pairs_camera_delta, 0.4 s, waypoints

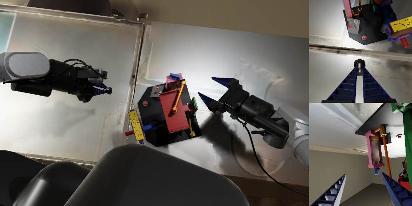R 196 -61 861, -63 -43 65, -69 69 -21, 79. L -180 -48 851, 62 16 77, 1 98 -22, 14. Camera 973, 0 -25 -97

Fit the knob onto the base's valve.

R: position x=+0 y=+0 z=+0 grip=-1 | L: position x=+133 y=-17 z=+82 rotation rx=-0.2 ry=-3.3 rz=+16.7 grip=-14
